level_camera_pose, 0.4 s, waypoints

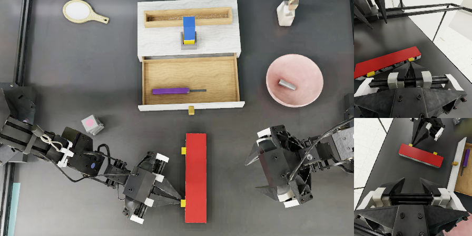R 140 715 50, -59 79 -18, -30 -1 95, 46. L -25 786 -2, 81 47 -34, -38 -1 -93, 0. Camera 804, -3 97 24, 100 4 0
R535679262441579482470499595046 L494696250581547466462499407000

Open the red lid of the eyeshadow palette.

R535679262442579482470500595047 L494697250581548467463499407000
